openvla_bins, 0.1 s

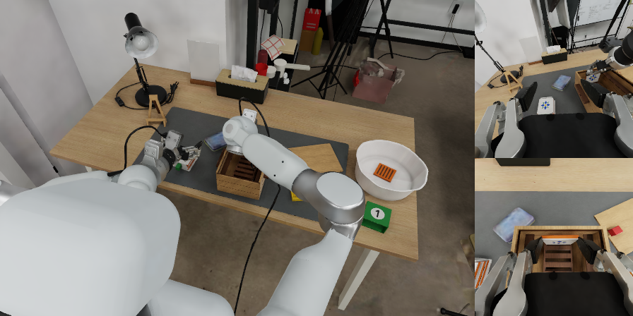R 50 -48 1203, 16 11 98, 96 21 -18, 66. L -156 -65 1057, 31 -42 85, 93 34 -17, 82. Camera 968, 0 -66 -75

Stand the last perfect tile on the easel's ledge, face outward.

128 118 115 127 128 128 63 141 128 126 153 133 127 209
